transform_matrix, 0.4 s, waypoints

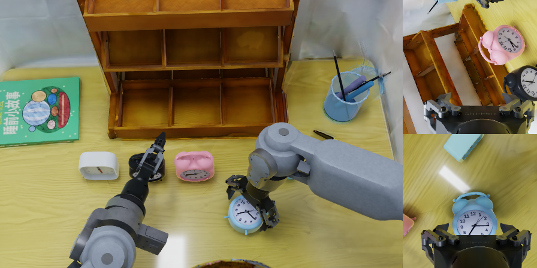R 369 -85 25, -12 14 -98, -75 -66 -1, 101. L 468 112 179, 88 -24 -41, -30 41 -86, 101. Camera -1 20 1167, 45 0 -89, -1 -100 0
right matrix: 0.649 -0.751 -0.118 0.369 -0.738 -0.660 0.142 -0.085 -0.185 -0.006 -0.983 0.025; gripper: 0.101
left matrix: -0.372 -0.296 0.880 0.468 -0.883 0.406 -0.236 0.112 -0.287 -0.865 -0.412 0.179; gripper: 0.101

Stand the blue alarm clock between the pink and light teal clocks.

right matrix: 0.625 -0.769 -0.132 0.370 -0.752 -0.639 0.163 -0.088 -0.210 -0.003 -0.978 0.022; gripper: 0.102
left matrix: -0.371 -0.296 0.880 0.468 -0.883 0.405 -0.236 0.112 -0.287 -0.865 -0.412 0.179; gripper: 0.102
